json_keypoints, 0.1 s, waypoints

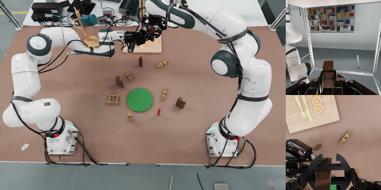R 532 -78 366, 0 0 -100, -24 -97 0, 83. L 535 -58 321, -22 -95 21, 98 -22 1, 21. Camera -281 -27 1123, 44 2 -90, 2 -100 -1
{"right": {"points": [531.0, -77.9, 486.2, 544.2, -27.4, 366.3, 518.9, -127.8, 366.0]}, "left": {"points": [561.2, 56.9, 295.7, 555.2, -62.0, 321.1, 515.5, -53.1, 320.7]}}

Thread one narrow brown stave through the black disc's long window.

{"right": {"points": [530.6, -78.0, 486.0, 538.2, -46.6, 366.1, 523.6, -108.7, 365.9]}, "left": {"points": [559.8, 56.7, 311.5, 543.1, -59.8, 337.0, 523.6, -55.3, 336.9]}}
